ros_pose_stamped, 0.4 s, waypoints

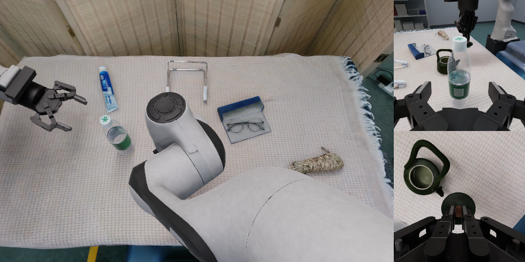R 400 47 153, 0 0 -100, -81 -58 0, 10. L 515 358 198, -24 -89 -38, -96 26 0, 85. Camera 190 -19 858, 41 3 -91, 6 -100 0
right_pose: {position: {x: 0.4000, y: 0.0474, z: 0.1531}, orientation: {x: 0.889, y: -0.458, z: 0.000, w: 0.001}}
right_gripper: {position: 0.0098}
left_pose: {position: {x: 0.5149, y: 0.3577, z: 0.1975}, orientation: {x: 0.504, y: -0.662, z: 0.337, w: 0.441}}
left_gripper: {position: 0.0848}

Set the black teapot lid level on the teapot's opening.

right_pose: {position: {x: 0.4827, y: 0.0544, z: 0.1434}, orientation: {x: 0.889, y: -0.459, z: 0.001, w: 0.004}}
right_gripper: {position: 0.0000}
left_pose: {position: {x: 0.5149, y: 0.3578, z: 0.1977}, orientation: {x: 0.504, y: -0.662, z: 0.337, w: 0.441}}
left_gripper: {position: 0.0850}
